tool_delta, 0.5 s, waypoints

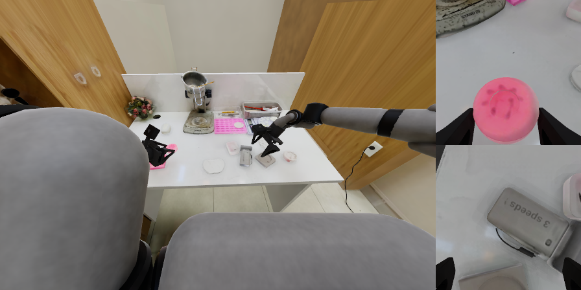R 185 438 404, -48 86 -15, -34 -3 94, 80. L -211 419 380, 51 51 69, 80 1 -60, 47. Base. Camera 534, 0 72 70, 100 0 0

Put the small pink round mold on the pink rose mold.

R455497475509488484509 L480447466533500480456
